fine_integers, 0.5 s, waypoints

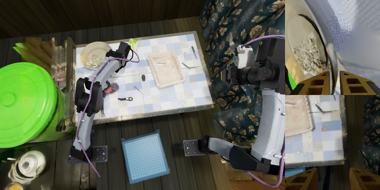R 276 -357 313, 45 0 -89, 0 -100 0, 34. L 524 190 39, 44 50 -75, -48 -57 -66, 7. Camera 32 5 876, 31 -1 -95, -6 -100 -1
27615,-35703,31304,30512,84,7341,3416,52367,19049,3930,-22916,8471,-3304,728

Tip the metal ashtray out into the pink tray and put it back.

27592,-35715,31284,30513,84,7339,3480,52318,19449,3155,-22842,8438,-3061,0
